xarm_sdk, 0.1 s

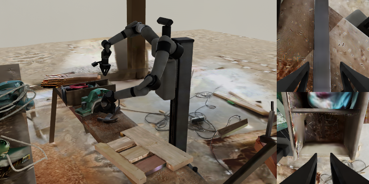R 315 -455 199, 6 1 -100, 14 -99 0, 21. L 383 -26 46, -39 -47 -79, -78 62 1, 51. Camera 821 1766 871, -32 -88 -34, -94 34 0
right.set_servo_cartesian([315.2, -454.8, 199.5, -180.0, -3.7, 8.2])
right.set_gripper_position(200)
left.set_servo_cartesian([382.9, -25.9, 46.2, 179.4, -37.6, -128.1])
left.set_gripper_position(478)

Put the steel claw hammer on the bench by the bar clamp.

right.set_servo_cartesian([315.2, -454.9, 199.4, -180.0, -3.7, 8.2])
right.set_gripper_position(211)
left.set_servo_cartesian([384.8, -28.8, 29.6, 180.0, -37.8, -128.0])
left.set_gripper_position(492)
